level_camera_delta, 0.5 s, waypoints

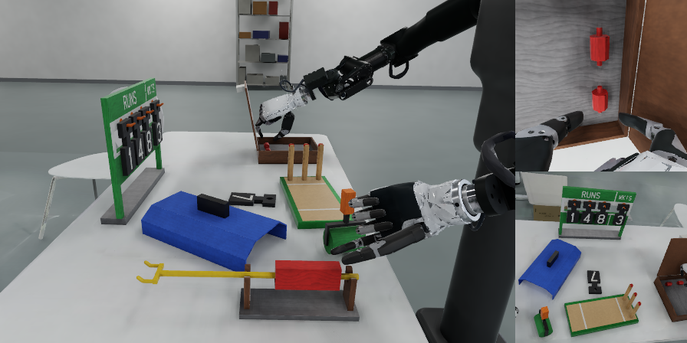R 38 319 1137, -22 96 16, -98 -21 -4, 33, tips 0 101 197, -1 165 206, -11 117 143, -31 122 144, -48 130 145. L 121 287 444, -82 52 -23, 1 42 91, 68, tips 25 86 198, 27 178 208, 31 119 145, 49 121 142, 66 128 140. Camera 370, 1 36 93, 100 -1 0

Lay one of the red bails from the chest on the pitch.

R502525500500502499496t500500500i500500500r500500500 L500500500500500500504t500501500i500499500
